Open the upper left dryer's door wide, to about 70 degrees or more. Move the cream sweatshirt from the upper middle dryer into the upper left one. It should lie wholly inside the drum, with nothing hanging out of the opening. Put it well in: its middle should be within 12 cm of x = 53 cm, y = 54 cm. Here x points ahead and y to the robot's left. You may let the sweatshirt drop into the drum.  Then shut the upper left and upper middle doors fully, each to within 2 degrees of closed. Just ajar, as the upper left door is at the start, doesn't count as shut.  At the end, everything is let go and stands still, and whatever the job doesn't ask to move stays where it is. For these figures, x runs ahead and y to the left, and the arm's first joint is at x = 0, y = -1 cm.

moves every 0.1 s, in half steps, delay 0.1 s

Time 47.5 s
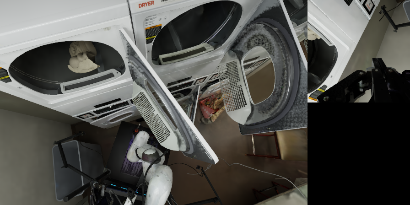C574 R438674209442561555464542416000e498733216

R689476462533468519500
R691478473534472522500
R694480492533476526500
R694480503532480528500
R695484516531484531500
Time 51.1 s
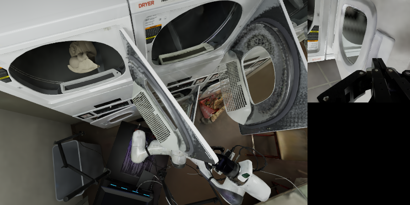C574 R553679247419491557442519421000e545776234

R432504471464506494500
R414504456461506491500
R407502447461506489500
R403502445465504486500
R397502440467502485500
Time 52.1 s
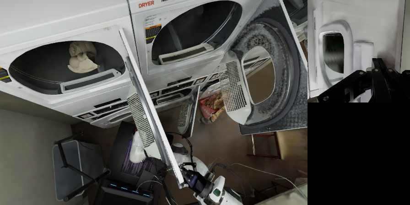C574 R516679228422524558440499420000e538766224

R315508447475486465500e461442491
R315510458476486467500e461444496
R314508464477486470500
R314506477477488472500
R313504485477488472500
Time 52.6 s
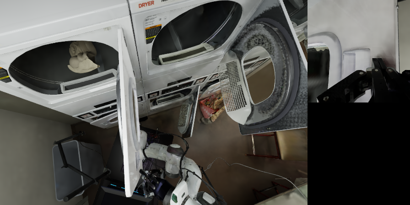C574 R481681220425548547447500415000e532757223

R312502498480490475500
R309500505482492476500e442438495
R310498514488496480500e440444488
R313494522493500484500
R317490534504506489500
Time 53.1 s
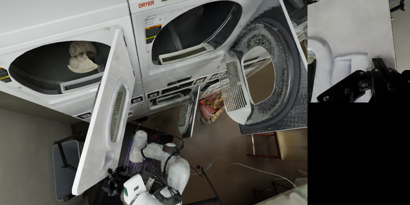C574 R445682220432563537451499413000e524747224

R319488541510508491500
R323486551519512495500
R325482563527516498500
R331482576532524502500e426470454
R334484585533530504500e422474446
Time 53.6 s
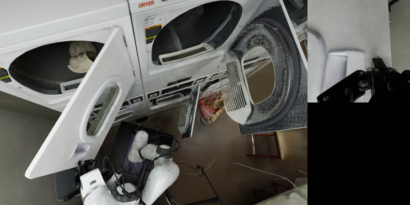C574 R410682229437563545445505416000e513739220

R340488596531538510500
R345492605530544516500
R351500612526546521500
R358506616522546526500
R366508624518540524500
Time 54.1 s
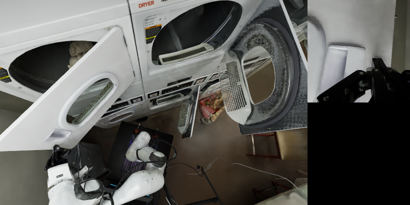C574 R379683248446549568427512433000e499735212

R370508630517536524500e407480474
R374502636512524518500e403474496
R378496641510516513500
R384486648509506505500
R388478650504498500500
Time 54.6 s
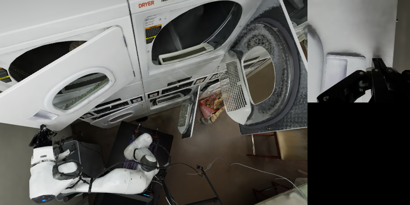C574 R356687273454537581415508448000e484732209

R397470644502492494500
R406462637501488492500
R420458623502484490500
R432456613502484488500
R448458594504486491500
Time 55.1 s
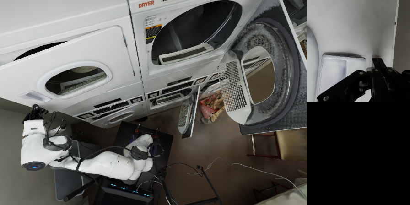C574 R340688299452539579417511445000e471725222

R459462578504488491500
R469464557505492493500
R478466541506494496500
R484466524505496498500
R490468515505496498500
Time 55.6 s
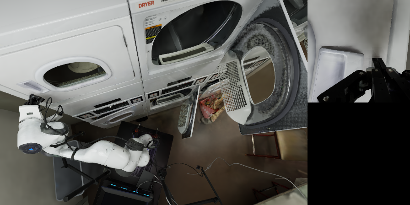C574 R334687311450541576421513441000e465723231

R494470510505496498500
R496472509505498498500
R496474509
R496474509
R495478509
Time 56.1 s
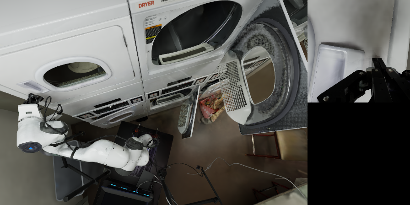C574 R334685312449540576421514440000e464723232

R496484509
R496492509
R500498511
R501502509
R503504510
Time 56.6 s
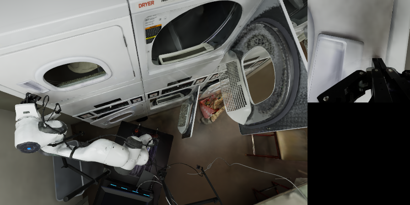C574 R333682311449539576422515439000e463722234

R503504510
R503504510
R498512484502504490500
R493520457503506482500
R509526411506518468500
R527526371508530458500
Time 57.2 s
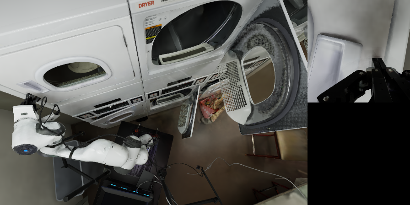C574 R332684309453541578422521442000e461723234

R571510350504540461500
R607494346499544470500
R640502355479540477500
R658520360463534479500
R643554348446512473500e483504493
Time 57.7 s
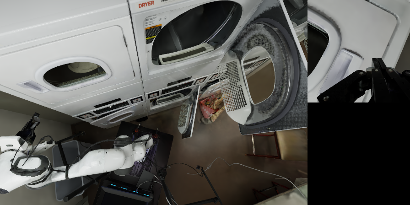C574 R350686283486549586418544462000e455724233

R623580333438492467500e494502487
R604586311441468458500
R597582289448452452500
R601566273461442452500
R611554271473436453500
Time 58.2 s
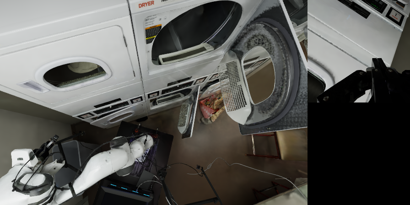C574 R373698253495578562433544440000e453724232

R629538280487436456500
R644528290498436461500
R664518306509436467500e583508431
R680512319517438472500e594514425
R699506342526440478500
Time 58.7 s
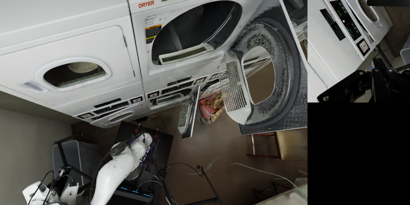C574 R395703217492585552476549416000e460725225

R713502362530444484500
R722500387534446490500
R727500408534448496500
R730498437535450503500
R734494460537452510500e653540493
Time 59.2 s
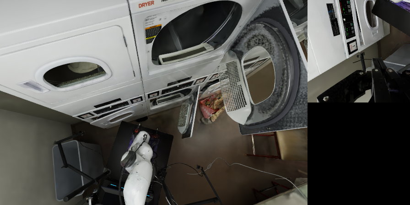C574 R434702193478578558513562422000e479727217

R736492489535454520500e663546516
R739492509535458526500
R737494537533462536500
R732496554531464542500
R721494578526468549500
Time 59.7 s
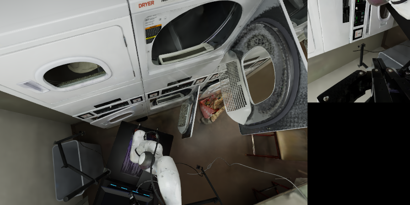C574 R476699193448564557528576441000e504734222

R714492596522470554500
R703488613517474562500
R696484624514476570500e621600624
R691474626511480582500e611612627
R691462628509486592500
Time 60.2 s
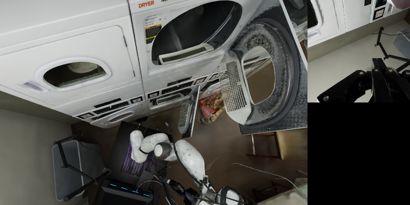C574 R515695211417537543514587452000e525746240

R696456626509500598500
R699452623508510600500
R706454610506522599500
R710458599506532599500
R719468583503540596500e546618548
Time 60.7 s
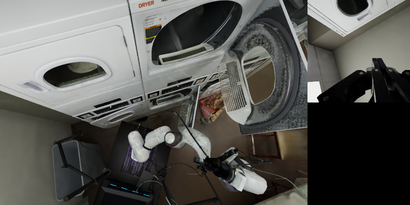C574 R551684234409482536465582454000e539764257

R726480571502546593500e539614537
R733496559500552588500
R738508550498556583500
R740520534493556579500
R738526522489556577500
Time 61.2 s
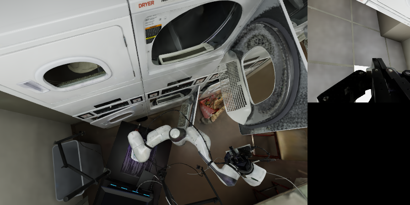C574 R594678246444436553417548470000e544779261

R723528518485550571500
R706530516483544564500
R657526516485530550500
R618520518487520538500
R571518511491512522500
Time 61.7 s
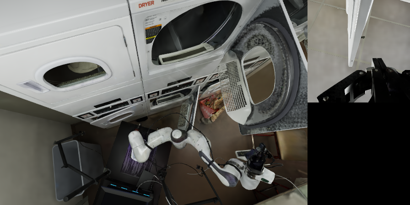C574 R631680251488427567401508491000e547785258

R544516502494506515500
R526516495496504509500
R521516491499504508500
R519514490499504508500
R519514490499504508500
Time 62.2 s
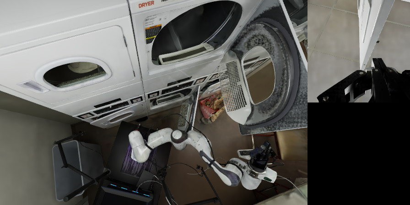C574 R636681253493428569400503493000e547784256

R514514492498502506500
R508512495
R501508496
hold
R496498500
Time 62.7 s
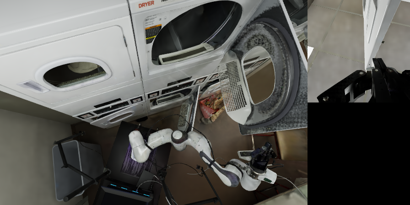C574 R639683252497429570400500495000e547786255

R494496500
R494496498
R494498498
R495498496
R510498506500500504500
R526498515498500510500
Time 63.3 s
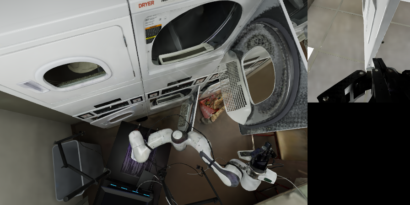C574 R638683252497429570400499495000e547786255

R554496553488496525500
R581494590477492538500
R570496611466486543500
R548494613462480543500
R507494582461476534500
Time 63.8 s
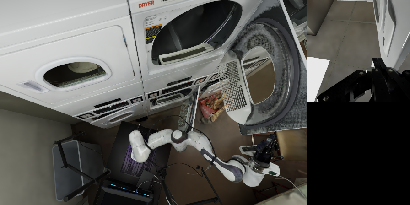C574 R647683264505436576402481491000e547784254

R478494556463476529500
R443500529462476522500
R421508514459474516500
R408512505460478510500
R401512500459482506500
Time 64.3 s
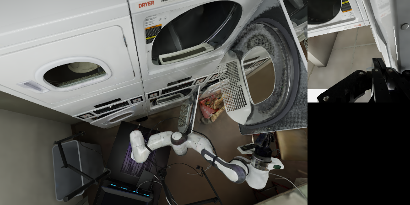C574 R641683273501454589409463482000e546779249

R388508501460484504500
R379502502461486502500
R355494508456488498500
R334488513452488496500
R317480523451490494500
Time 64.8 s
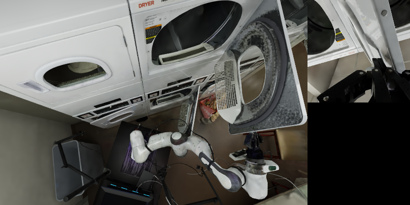C574 R620684274492477597411457483000e545777248

R307476528454492493500e490474515
R307478538457494490500e489476523
R310486546458496488500
R320498554461498485500
R322502559465496484500
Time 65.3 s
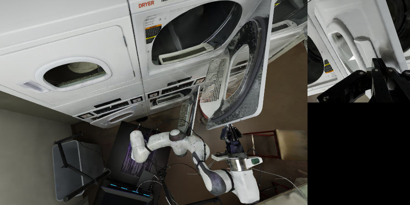C574 R586679281487507599410458491000e543772252

R325510569470494484500
R329516575472492485500e487494555
R334522584476490484500e490504558
R342530586478488485500
R354538593480486486500
